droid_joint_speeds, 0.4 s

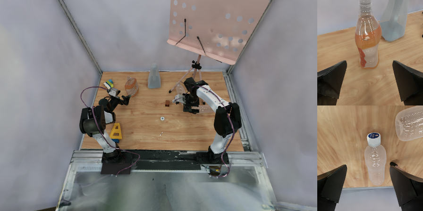R joints 22 104 84 -66 -3 -67, 323 -206 105, 3 7 -100, 100 -3 3, 84. L joints 12 103 30 74 39 -1, 428 293 126, 90 -44 -1, -43 -90 1, 89. Camera -146 8 964, 49 3 -87, 1 -100 -3

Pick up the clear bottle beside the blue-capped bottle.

[-0.18, -0.08, -0.25, 0.25, -0.03, -0.23, 0.07, 0.00, 0.00, -0.01, 0.00, 0.00, 0.00, 0.01]
